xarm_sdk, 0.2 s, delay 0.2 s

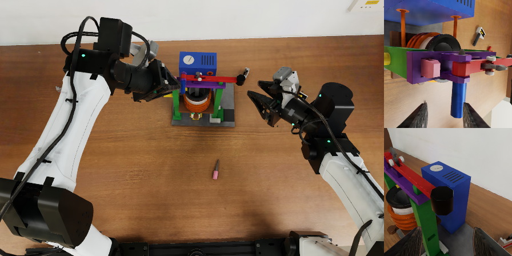R 391 -150 238, 71 66 -25, 67 -74 -2, 42. L 401 65 243, 22 -68 -70, 0 -72 70, 33. Camera 70 30 787, 37 -2 -93, -3 -100 1
right.set_servo_cartesian([390.9, -150.3, 238.4, -175.9, -75.5, 38.4])
right.set_gripper_position(357)
left.set_servo_cartesian([401.5, 65.3, 242.8, 135.1, -8.8, 9.0])
left.set_gripper_position(278)

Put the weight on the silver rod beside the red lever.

right.set_servo_cartesian([386.5, -149.4, 248.4, -183.9, -76.6, 46.7])
right.set_gripper_position(360)
left.set_servo_cartesian([429.7, 101.0, 245.4, 139.1, -14.2, 10.3])
left.set_gripper_position(452)
